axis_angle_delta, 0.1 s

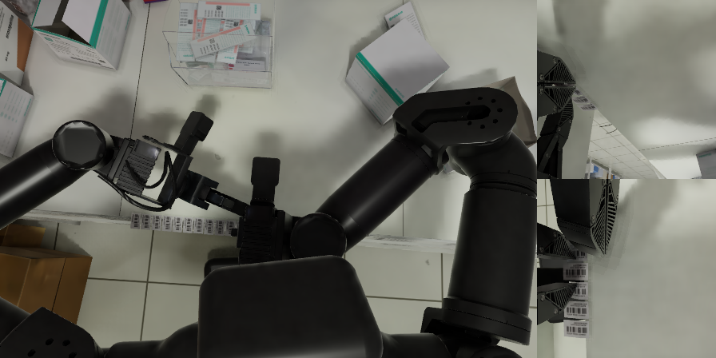R 180 19 11, 1 1 -100, -12 -99 -1, 27. L 229 43 41, -27 -70 -67, -34 -58 74, 2. Camera 150 5 849, 18 0 -98, -3 -100 0

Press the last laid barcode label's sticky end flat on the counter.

right position: 0.0 0.0 0.7; rotation: -0.66 0.75 -0.10 0.1; gripper: 3.4
left position: 0.1 0.6 0.7; rotation: -0.82 -0.52 0.24 0.1; gripper: 0.2
